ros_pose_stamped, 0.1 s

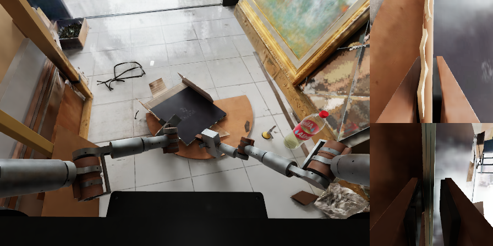R 615 -67 62, 58 66 -48, 41 27 87, 12. L 655 111 119, 54 16 -82, 67 -67 31, 2. Base. Camera 154 -1 966, 53 1 -85, 1 -100 -1
right_pose: {position: {x: 0.6150, y: -0.0674, z: 0.0619}, orientation: {x: 0.356, y: 0.782, z: 0.489, w: 0.149}}
right_gripper: {position: 0.0124}
left_pose: {position: {x: 0.6545, y: 0.1112, z: 0.1186}, orientation: {x: 0.865, y: 0.404, z: 0.294, w: 0.043}}
left_gripper: {position: 0.0024}
base: {forward: 0.0000, left: 0.0000, turn_left: 0.000}

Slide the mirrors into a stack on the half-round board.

right_pose: {position: {x: 0.6152, y: -0.0675, z: 0.0618}, orientation: {x: 0.356, y: 0.785, z: 0.486, w: 0.142}}
right_gripper: {position: 0.0081}
left_pose: {position: {x: 0.6550, y: 0.1107, z: 0.1246}, orientation: {x: 0.866, y: 0.401, z: 0.296, w: 0.037}}
left_gripper: {position: 0.0000}
